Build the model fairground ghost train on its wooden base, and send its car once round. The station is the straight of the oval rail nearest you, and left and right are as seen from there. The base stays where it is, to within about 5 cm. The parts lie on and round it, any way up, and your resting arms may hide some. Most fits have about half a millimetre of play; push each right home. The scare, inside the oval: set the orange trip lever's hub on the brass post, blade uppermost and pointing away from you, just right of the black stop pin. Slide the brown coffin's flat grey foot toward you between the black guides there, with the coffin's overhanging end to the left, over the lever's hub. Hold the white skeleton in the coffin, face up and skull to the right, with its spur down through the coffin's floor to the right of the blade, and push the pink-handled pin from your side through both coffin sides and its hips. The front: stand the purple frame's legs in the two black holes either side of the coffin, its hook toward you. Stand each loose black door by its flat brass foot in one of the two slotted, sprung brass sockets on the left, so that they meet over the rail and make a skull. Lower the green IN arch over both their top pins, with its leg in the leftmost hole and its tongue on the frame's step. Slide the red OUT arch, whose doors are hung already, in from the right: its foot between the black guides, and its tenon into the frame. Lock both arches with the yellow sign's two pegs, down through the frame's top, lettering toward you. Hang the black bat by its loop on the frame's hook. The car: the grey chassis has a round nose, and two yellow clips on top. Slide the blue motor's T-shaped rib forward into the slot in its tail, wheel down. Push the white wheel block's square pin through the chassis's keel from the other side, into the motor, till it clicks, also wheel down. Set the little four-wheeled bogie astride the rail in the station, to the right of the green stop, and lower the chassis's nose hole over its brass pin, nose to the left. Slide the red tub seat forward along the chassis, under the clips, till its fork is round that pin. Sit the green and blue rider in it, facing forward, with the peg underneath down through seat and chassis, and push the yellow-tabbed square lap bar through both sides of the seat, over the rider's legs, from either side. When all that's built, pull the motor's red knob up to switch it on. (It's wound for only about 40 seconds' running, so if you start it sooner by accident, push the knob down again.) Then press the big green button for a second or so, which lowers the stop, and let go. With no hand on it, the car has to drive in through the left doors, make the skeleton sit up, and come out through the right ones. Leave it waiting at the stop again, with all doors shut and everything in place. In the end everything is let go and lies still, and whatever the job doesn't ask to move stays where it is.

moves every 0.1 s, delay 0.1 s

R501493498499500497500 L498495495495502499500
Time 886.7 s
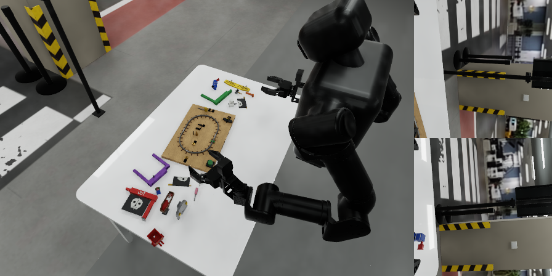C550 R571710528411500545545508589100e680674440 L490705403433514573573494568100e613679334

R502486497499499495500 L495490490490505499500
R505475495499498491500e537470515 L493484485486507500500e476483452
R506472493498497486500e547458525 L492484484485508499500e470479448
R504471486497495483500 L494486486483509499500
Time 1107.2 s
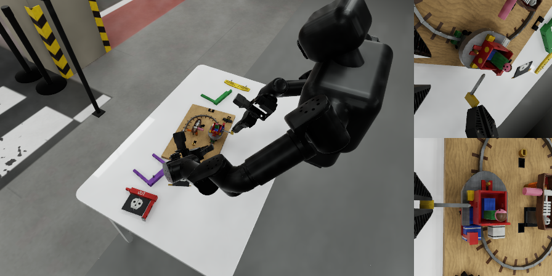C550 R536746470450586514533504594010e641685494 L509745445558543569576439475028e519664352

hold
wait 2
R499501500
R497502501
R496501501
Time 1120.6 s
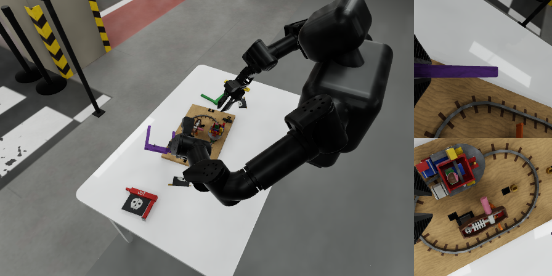C550 R519730491449586489435471570019e620647529 L462743443465575556590543499014e515653340

L508493506495516508490
L508493506495517508490
L507492507495517508490
L507494505494516508490
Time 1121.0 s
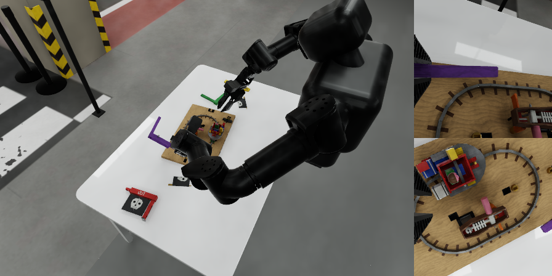C550 R519730491450586489435471570019e620647529 L465741446470575558583551477014e513650340

L507494506493516508490
L508494507493516509490
L508494508493515509490
L509495508493515509490
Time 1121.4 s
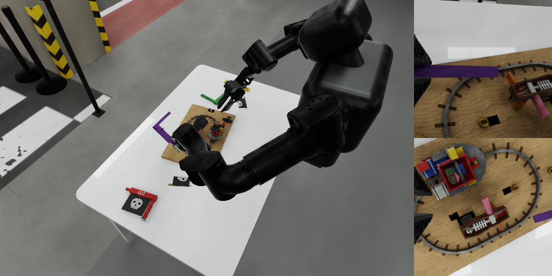C550 R519730491450586489435471571019e620647529 L468739448474578557568557453014e511647342

L509494508493515509490e497497506
L509495507492515509490e497497506
L508495508492514510490
L508495509492514511490
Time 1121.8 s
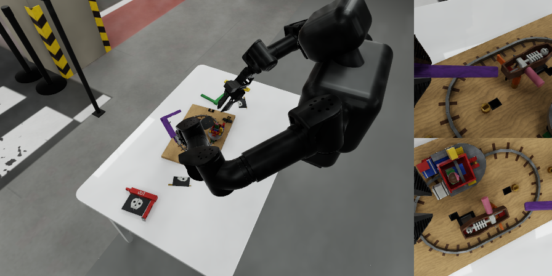C550 R519730492450586489435471571019e620647529 L472737451475581552545558432014e510644345

L508497508491513511490
L508497507491512511490
L508496508491512511490
L508497507491512512490
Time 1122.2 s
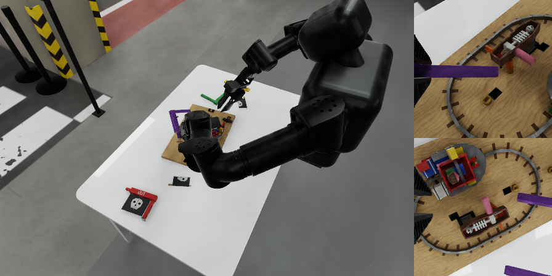C550 R519730492450586489435471571019e620647529 L475736453471584547525554419014e508642349

L508497508491512513490
L509498507491511513490
L508498508491510514490
L508499507491509514490e499502517
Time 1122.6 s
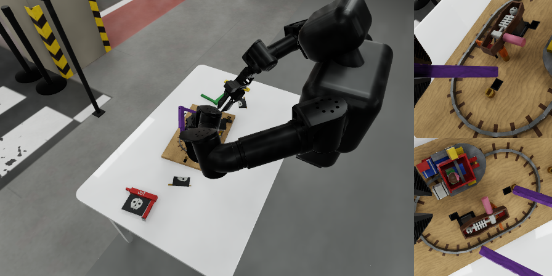C550 R519730492450586489435471571019e620647529 L478736456463583540501544410014e506640356

L509499507492508515490e500504518
L510500507492507515490
L512501507492508515490
L509499508493507516490
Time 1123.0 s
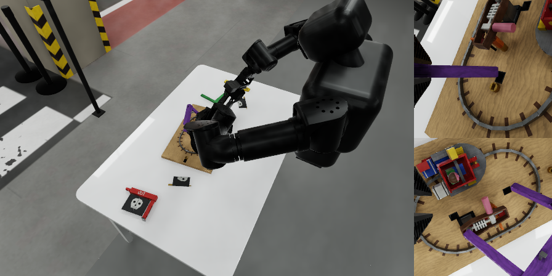C550 R519730492450586489435471571019e620647529 L481735459447577535480528406014e506641366

L508500507492505517490
L509501507493505517490
L508502507494504517490
L507504505494503518490
